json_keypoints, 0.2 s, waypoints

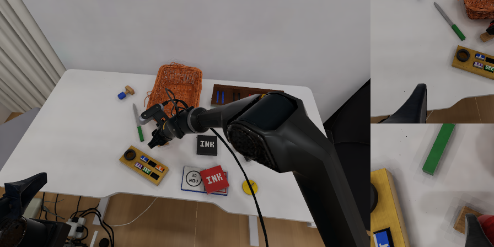R 350 89 67, 31 39 -87, 79 -62 0, 25. L 89 283 338, 74 -10 -66, -11 -99 3, 100. Camera -1 -35 681, 55 6 -83, 10 -99 0
{"right": {"points": [313.2, 41.6, 171.5, 332.2, 102.7, 67.5, 367.9, 74.7, 67.4]}, "left": {"points": [0.2, 295.1, 418.1, 82.5, 223.6, 340.0, 95.8, 342.6, 337.0]}}

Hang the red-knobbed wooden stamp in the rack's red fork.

{"right": {"points": [305.1, 7.8, 210.0, 326.1, 57.2, 101.4, 349.1, 33.4, 100.1]}}
